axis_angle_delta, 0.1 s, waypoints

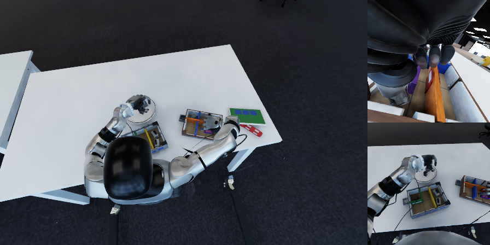R 260 -309 28, 23 -8 -97, -33 -94 0, 54, tips -16 -63 136, -16 -131 133, 0 -81 80, 14 -82 76, 29 -85 72. L 383 -14 119, 2 -54 -84, 95 -24 18, 27, tips -7 72 134, -10 113 132, 0 80 80, 14 84 74, 31 84 74. Camera -142 -125 831, 50 -6 -87, -14 -99 0

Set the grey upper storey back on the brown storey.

right position: 0.0 0.0 4.0; rotation: -0.90 0.20 -0.40 0.5; gripper: 5.8; thumb: 0.0 0.0 0.0; index: 0.0 0.0 0.0; middle: 0.0 0.0 0.0
left position: 0.0 -0.1 0.0; gripper: 3.2; thumb: 0.0 0.1 0.0; index: 0.0 -0.1 0.0; middle: 0.0 0.0 0.0; ring: 0.0 0.0 0.0
